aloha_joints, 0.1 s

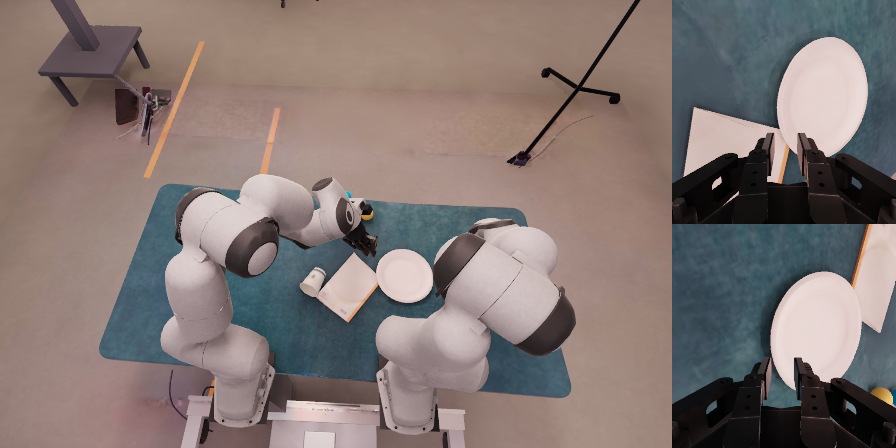R joints -21 -7 -21 -161 40 134 82, 290 -389 102, 19 50 -85, 30 79 53, 22. L joints -14 15 -24 -134 -47 146 -19, 380 -130 106, -20 -47 -86, -34 -79 51, 22. Camera -198 -39 1205, 53 2 -85, 4 -100 0
[-0.243, 0.263, -0.418, -2.331, -0.814, 2.556, -0.332, 0.26, -0.363, -0.128, -0.361, -2.804, 0.693, 2.338, 1.427, 0.26]

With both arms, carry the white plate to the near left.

[-0.250, 0.298, -0.429, -2.308, -0.856, 2.582, -0.345, 0.26, -0.363, -0.128, -0.357, -2.802, 0.688, 2.339, 1.434, 0.26]
